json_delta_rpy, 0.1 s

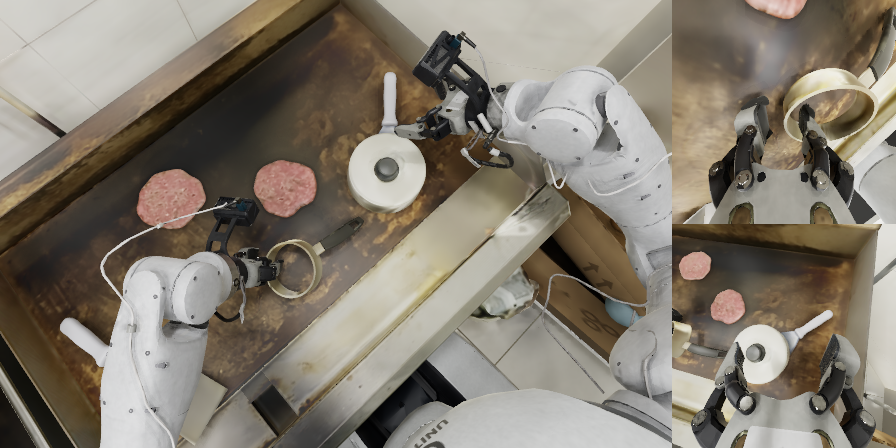R 455 -348 168, 77 22 -60, 24 -97 -5, 109. L 446 9 28, -1 -42 -91, -75 -60 28, 38. Camera 277 -14 752, 19 -17 -97, -67 -74 0

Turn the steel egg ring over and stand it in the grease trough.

{"right": {"grip": 0.56}, "left": {"rotation": {"roll": -0.2, "pitch": 0.2, "yaw": -0.2}, "grip": 0.00}}
